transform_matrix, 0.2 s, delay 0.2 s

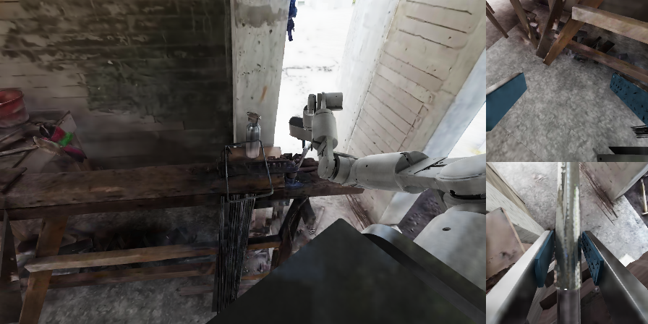R 558 -778 35, 20 -41 -89, -90 -43 -1, 29. L 506 430 -125, 73 3 -68, 1 -100 -4, 94. Base. Head -36 40. Camera 46 -32 662, 62 -45 -64, -59 -81 0
right matrix: 0.381 -0.902 0.204 0.558 -0.801 -0.432 -0.414 -0.778 0.462 -0.005 -0.887 0.035; gripper: 0.029
left matrix: 0.686 0.009 0.728 0.506 -0.024 -0.999 0.034 0.430 0.728 -0.041 -0.685 -0.125; gripper: 0.094
base: 0.000 0.000 0.000
head: -0.628 0.698

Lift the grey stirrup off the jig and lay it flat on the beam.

right matrix: 0.379 -0.902 0.206 0.559 -0.803 -0.431 -0.411 -0.776 0.460 -0.009 -0.888 0.035; gripper: 0.051
left matrix: 0.686 0.009 0.727 0.506 -0.023 -0.999 0.034 0.430 0.727 -0.040 -0.685 -0.126
head: -0.627 0.697
